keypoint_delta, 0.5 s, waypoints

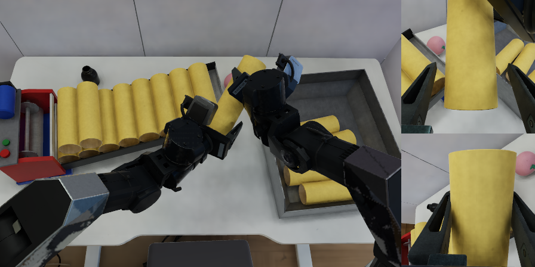R 103 584 443, -17 40 90, 75 64 -14, 54. L 53 609 358, 56 29 78, 83 -9 -56, 77. Camera 863, 1 88 47, 100 -1 0

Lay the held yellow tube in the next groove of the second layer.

R500500500510508499492492502 L507510512472501520529494481
